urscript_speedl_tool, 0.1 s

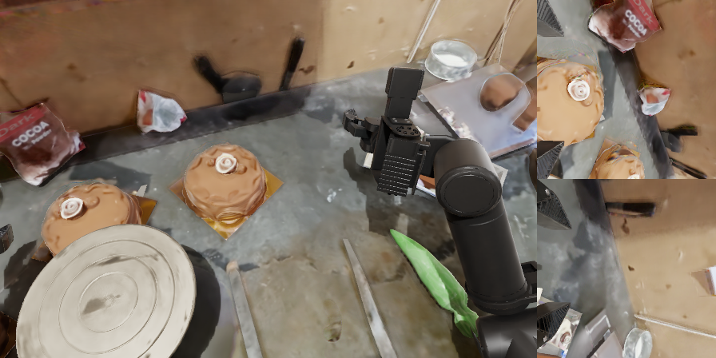R 228 499 515, 11 47 88, 99 0 -12, 81. L -464 491 259, 18 58 79, 98 -1 -21, 108. Camera 709, 0 82 57, 100 0 0

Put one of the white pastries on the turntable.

speedl(in_tool([-0.052, 0.030, 0.017, -0.19, -0.01, 0.09]), a=5) # right
rq_move(63) # right
speedl(in_tool([0.000, 0.000, 0.000, 0.00, 0.00, 0.00]), a=5) # left
rq_move(0) # left
